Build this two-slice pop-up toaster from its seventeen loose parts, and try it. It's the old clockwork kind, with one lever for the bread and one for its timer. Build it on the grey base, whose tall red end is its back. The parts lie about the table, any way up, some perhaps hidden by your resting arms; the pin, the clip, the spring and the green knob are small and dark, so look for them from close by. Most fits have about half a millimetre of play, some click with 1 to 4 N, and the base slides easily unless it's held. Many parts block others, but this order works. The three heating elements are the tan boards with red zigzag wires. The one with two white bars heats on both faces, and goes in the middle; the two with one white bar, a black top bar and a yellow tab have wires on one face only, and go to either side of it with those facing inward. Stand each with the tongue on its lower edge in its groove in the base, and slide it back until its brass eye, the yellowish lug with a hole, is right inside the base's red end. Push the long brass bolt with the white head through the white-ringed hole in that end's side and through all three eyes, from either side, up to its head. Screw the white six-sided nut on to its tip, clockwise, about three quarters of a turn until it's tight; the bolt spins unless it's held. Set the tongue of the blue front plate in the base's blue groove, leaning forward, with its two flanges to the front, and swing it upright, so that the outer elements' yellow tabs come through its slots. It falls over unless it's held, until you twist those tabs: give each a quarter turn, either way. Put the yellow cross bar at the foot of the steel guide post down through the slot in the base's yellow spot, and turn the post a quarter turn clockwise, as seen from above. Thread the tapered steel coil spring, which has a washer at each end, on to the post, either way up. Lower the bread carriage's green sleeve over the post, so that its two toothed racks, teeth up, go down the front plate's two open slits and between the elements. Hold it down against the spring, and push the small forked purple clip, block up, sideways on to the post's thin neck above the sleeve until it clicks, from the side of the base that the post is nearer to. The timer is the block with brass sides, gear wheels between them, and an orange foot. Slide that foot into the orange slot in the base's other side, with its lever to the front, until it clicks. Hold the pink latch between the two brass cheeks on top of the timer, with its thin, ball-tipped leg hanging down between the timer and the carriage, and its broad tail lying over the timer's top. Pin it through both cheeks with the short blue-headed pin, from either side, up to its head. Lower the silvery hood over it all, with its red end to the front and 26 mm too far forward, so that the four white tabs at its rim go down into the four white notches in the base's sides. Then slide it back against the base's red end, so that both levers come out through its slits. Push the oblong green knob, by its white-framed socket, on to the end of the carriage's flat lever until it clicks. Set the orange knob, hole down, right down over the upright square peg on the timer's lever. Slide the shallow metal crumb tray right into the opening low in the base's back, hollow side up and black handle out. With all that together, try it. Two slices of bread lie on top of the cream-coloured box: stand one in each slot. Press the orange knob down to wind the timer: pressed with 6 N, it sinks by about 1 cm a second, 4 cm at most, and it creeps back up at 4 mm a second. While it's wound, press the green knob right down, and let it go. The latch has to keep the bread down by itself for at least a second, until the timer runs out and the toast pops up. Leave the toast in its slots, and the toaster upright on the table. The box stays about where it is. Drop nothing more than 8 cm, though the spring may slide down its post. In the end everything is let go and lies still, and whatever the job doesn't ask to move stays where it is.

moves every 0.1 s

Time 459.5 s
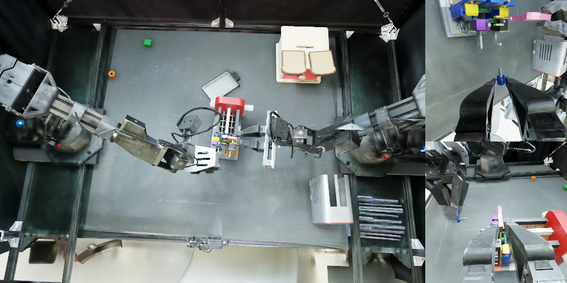C575 R508716310404523512512500599005 L499725290560580504580440492010

L505495500
L505495500
L505495500
L505495500
L505495500
L505495500
L503497500
L502498500
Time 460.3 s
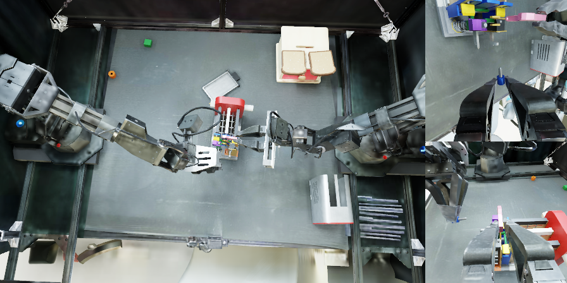C575 R508716310404523512512500599005 L500724290561579504579439493010

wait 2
R500503498503500499496
R500505497505500498496
R500505496504500498496
R500503498
